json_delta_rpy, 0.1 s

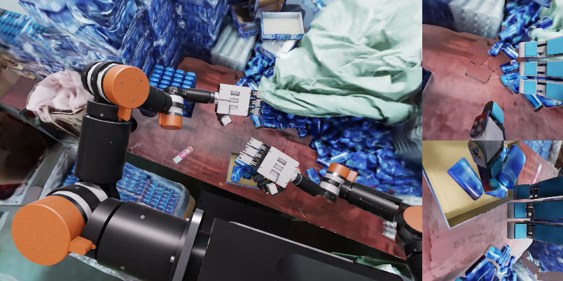R 320 74 62, 27 28 -92, -66 -65 -39, 20, tips -99 -65 136, -98 -109 134, -62 -110 120, -37 -125 116. L 518 194 95, 44 26 -86, 66 -74 11, 42, tips -100 63 137, -102 119 137, -75 134 135, -45 144 128. Camera 85 158 939, 31 10 -95, 30 -95 0

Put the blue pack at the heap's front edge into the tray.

{"right": {"position": {"x": -0.3, "y": -0.4, "z": -4.7}, "grip": 0.13}, "left": {"grip": 0.30}}
